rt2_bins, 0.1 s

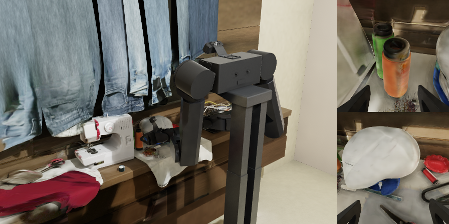R 431 -164 121, 91 24 -34, 25 -97 1, 81. L 508 63 85, 92 22 -33, 23 -97 -1, 55. Camera -986 1161 906, 72 -61 -34, -64 -76 0

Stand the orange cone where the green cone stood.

0 128 128 128 128 128 128 47 135 128 129 130 127 126 111
